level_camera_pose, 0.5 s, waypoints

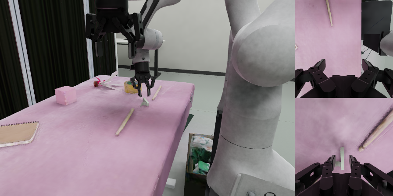R -13 354 1022, 10 94 -33, 96 0 29, 34. L -81 84 537, 1 100 0, 94 -1 -35, 85. Camera 399, 0 35 94, 100 -1 0
R497589505510594467596500529034 L480521384501600500594499465085

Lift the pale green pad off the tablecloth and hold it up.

R497594504510594467596500529034
